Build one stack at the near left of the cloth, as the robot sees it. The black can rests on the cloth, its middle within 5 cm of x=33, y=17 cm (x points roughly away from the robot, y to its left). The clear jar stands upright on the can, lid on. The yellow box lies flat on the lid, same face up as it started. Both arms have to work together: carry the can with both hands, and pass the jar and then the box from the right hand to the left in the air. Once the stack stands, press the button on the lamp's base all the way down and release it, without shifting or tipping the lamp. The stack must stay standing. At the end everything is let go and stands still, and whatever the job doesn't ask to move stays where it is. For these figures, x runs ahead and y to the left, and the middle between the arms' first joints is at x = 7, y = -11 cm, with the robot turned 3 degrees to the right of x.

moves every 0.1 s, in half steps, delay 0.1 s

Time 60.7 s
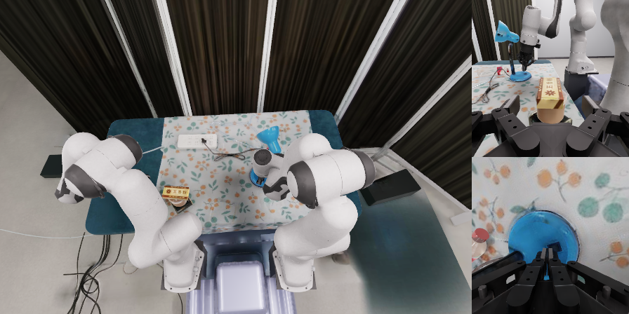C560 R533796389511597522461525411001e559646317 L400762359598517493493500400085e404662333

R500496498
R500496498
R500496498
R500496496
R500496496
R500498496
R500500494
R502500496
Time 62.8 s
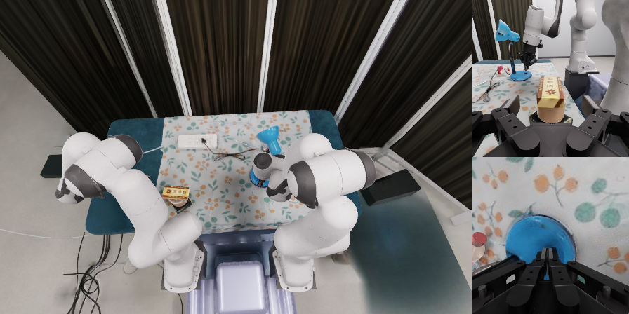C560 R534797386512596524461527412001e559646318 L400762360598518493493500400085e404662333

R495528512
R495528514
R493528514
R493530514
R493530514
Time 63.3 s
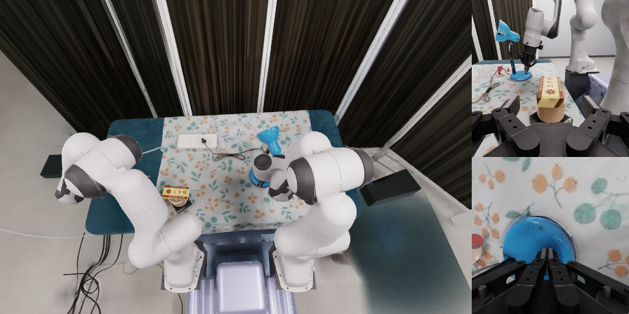C560 R535799386512596524461527412001e559647320 L400762359598518493493500400085e404662333

R493530512
R493530512
R493526512
R493524512
R500500500500500500499
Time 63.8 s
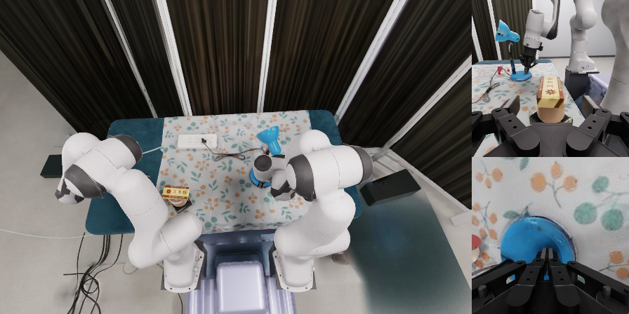C560 R535800386512596524461527412001e559648322 L400762360598518493493500400085e404662333

hold
hold
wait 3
R496484496
R493464489
R483452483500498500517
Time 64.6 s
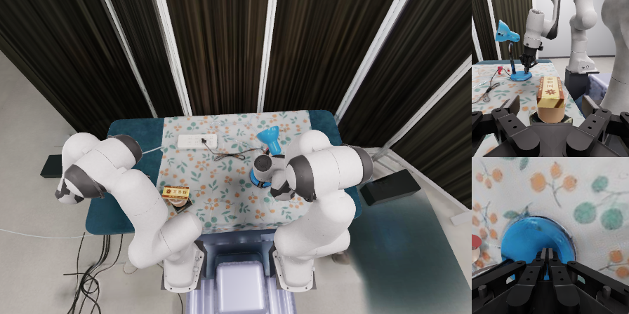C560 R534799386512596524460526412001e559647320 L400762360598518493493500400085e404662333

R474444476502498498517
R470446474502496496531
R472452472500496496523
R472456474500496496532
R474460476500498496523
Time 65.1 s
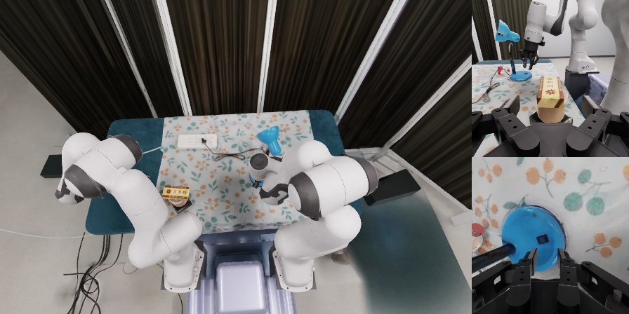C560 R527791383510597524460526412037e558644308 L400762360598518493493500400085e404662333

R474462476500498496532
R474464476500498496523
R472464478500498496532
R472464478500496496524
R481472483500496496515
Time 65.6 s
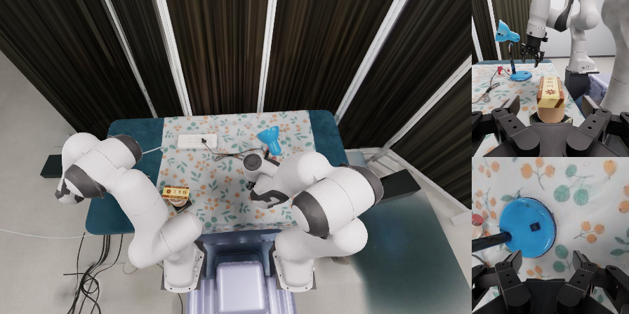C560 R521785379511596525460527413078e559643299 L400762360598518493493500400085e404662333

R493482489498498496507
R502492494
R506498496
R504500496
R504500498
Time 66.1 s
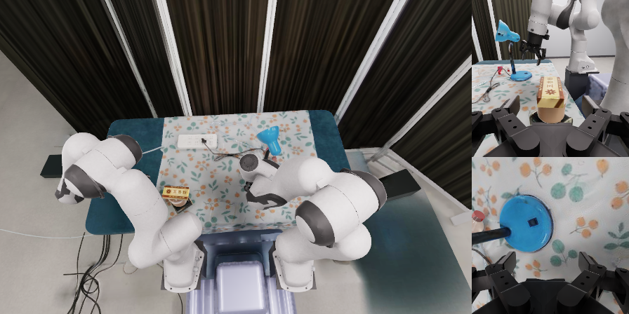C560 R519783378511596525460527412085e559643296 L400762360598518493493500400085e404662333

hold
hold
hold
R502498502
R502498504
